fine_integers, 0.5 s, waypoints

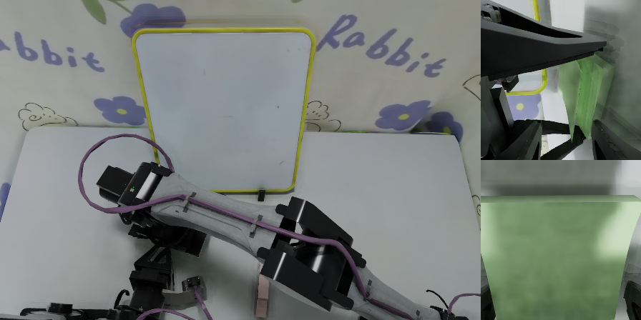R 168 145 18, -17 3 -99, -28 -96 2, 90. L 146 159 38, 92 -12 -37, -37 7 -93, 36. Camera 53 7 728, 38 1 -92, 2 -100 0
16775,14462,1799,-30956,4425,2691,8960,14553,15852,3791,-13812,16090,-10647,3611

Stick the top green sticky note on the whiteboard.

16971,14824,2648,-30749,4393,2408,8960,14534,15818,3856,-13937,16049,-10795,3492
